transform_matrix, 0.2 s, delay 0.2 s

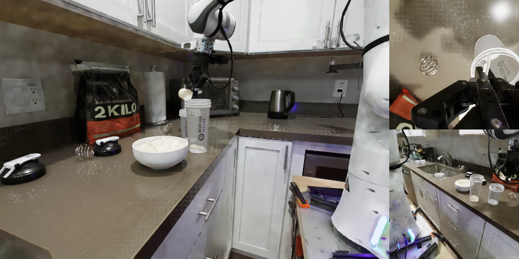R 556 -290 198, 17 4 -98, -74 66 -10, 4. Camera 228 535 245, 36 -90 -23, -93 -37 0
matrix: -0.646 -0.743 0.175 0.556 -0.749 0.661 0.044 -0.290 -0.148 -0.103 -0.984 0.198; gripper: 0.004

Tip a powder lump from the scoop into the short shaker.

matrix: -0.611 -0.683 0.401 0.537 -0.782 0.601 -0.168 -0.278 -0.126 -0.416 -0.901 0.193; gripper: 0.000
